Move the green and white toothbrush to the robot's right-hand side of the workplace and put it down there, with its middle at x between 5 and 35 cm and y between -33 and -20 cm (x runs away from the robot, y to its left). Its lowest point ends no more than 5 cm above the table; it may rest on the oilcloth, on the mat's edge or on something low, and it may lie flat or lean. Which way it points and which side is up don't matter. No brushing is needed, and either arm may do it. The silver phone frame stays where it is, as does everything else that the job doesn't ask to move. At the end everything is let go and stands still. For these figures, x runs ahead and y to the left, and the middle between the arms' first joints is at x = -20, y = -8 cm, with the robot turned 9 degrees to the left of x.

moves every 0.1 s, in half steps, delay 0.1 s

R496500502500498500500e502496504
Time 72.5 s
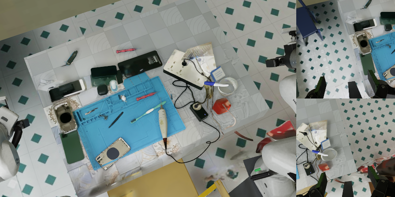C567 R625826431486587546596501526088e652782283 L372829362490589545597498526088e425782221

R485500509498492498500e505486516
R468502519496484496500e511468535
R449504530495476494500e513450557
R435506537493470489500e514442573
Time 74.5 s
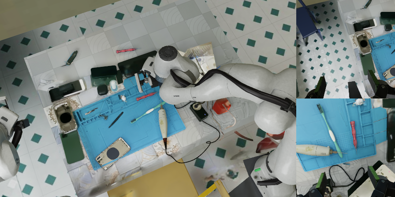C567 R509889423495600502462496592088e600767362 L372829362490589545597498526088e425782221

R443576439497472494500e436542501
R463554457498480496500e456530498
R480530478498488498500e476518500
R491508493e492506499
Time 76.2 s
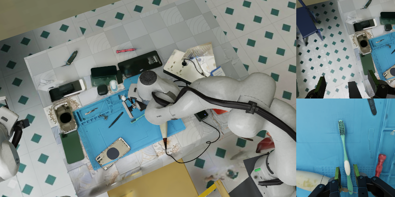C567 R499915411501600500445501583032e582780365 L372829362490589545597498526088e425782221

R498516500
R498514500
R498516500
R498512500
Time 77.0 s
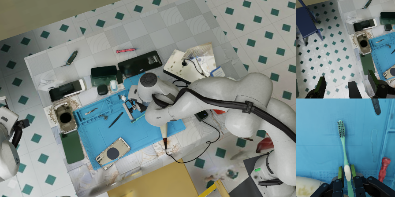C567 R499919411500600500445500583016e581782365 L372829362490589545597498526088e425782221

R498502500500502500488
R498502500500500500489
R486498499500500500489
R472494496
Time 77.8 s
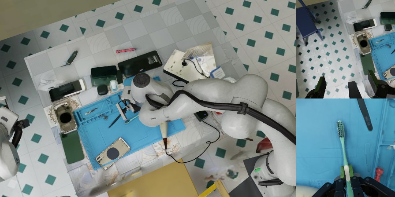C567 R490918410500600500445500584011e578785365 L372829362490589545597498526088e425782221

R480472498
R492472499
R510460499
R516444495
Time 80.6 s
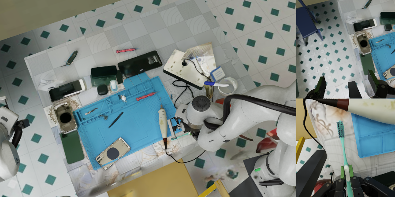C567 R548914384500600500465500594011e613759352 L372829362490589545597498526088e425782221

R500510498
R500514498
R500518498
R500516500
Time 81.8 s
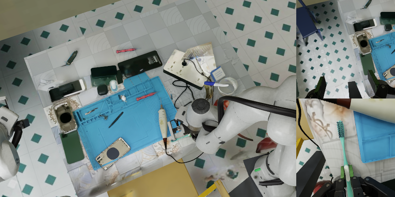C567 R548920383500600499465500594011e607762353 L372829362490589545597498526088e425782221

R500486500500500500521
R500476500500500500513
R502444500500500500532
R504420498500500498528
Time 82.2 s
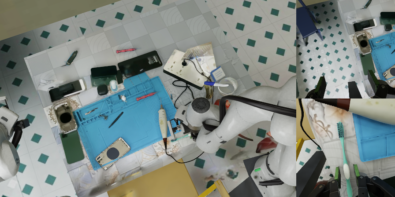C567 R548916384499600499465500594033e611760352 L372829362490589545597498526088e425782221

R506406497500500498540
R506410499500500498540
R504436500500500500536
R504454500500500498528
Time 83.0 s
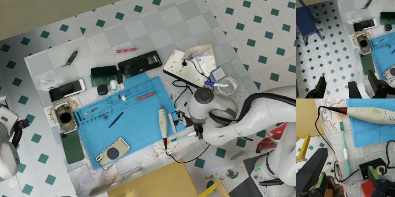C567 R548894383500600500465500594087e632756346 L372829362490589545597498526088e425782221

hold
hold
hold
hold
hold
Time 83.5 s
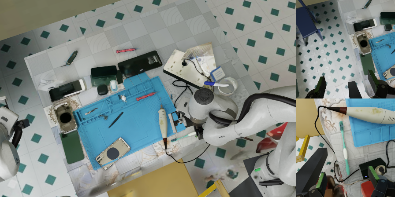C567 R548895383500600500465500594087e632756346 L372829362490589545597498526088e425782221

hold
hold
hold
hold
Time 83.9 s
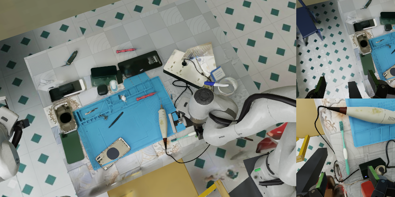C567 R548895383500600500465500594087e632756346 L372829362490589545597498526088e425782221

hold
hold
hold
hold
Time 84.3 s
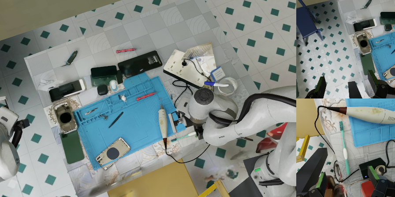C567 R548895383500600500465500594087e632756346 L372829362490589545597498526088e425782221

hold
hold
hold
hold
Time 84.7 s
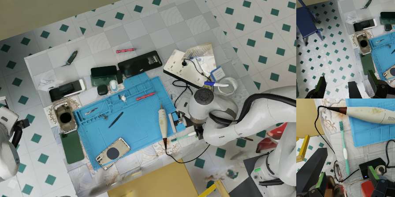C567 R548895383500600500465500594087e632756346 L372829362490589545597498526088e425782221

done
